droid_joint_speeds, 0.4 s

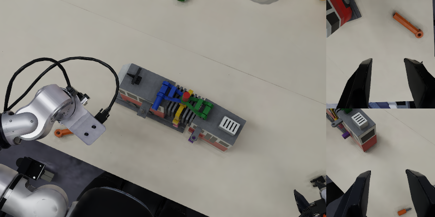R joints -118 -127 89 -8 56 44 73, 230 -283 261, 54 48 -69, 68 -74 1, 41. L joints -101 105 -76 -45 -12 32 -88, 208 212 186, 15 8 -98, -93 36 -11, 37. Camera 105 -42 946, 23 10 -97, 40 -92 0

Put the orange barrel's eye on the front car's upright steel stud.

[0.03, 0.00, -0.01, 0.01, 0.01, -0.02, -0.01, 0.50, 0.35, 0.23, -0.38, 0.03, -0.36, 0.78, 0.62, 0.54]
